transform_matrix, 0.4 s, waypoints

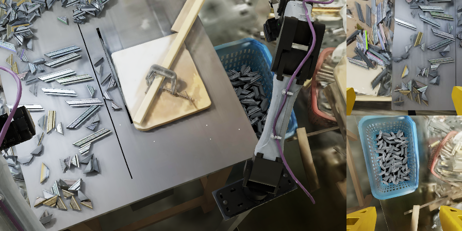R 431 -570 -64, 25 -19 -95, -21 -97 14, 59. L 272 267 318, 49 -2 -87, -3 -100 1, 93. Camera -148 68 1123, 35 -16 -92, -40 -91 0
right matrix: 0.946 -0.211 0.248 0.431 -0.166 -0.968 -0.190 -0.570 0.280 0.138 -0.950 -0.064; gripper: 0.059
left matrix: 0.870 -0.025 0.493 0.272 -0.017 -1.000 -0.021 0.267 0.493 0.010 -0.870 0.318; gripper: 0.093

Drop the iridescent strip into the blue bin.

right matrix: 0.947 -0.210 0.242 0.428 -0.168 -0.969 -0.182 -0.568 0.273 0.132 -0.953 -0.063
left matrix: 0.870 -0.026 0.493 0.272 -0.017 -1.000 -0.022 0.266 0.494 0.010 -0.870 0.318
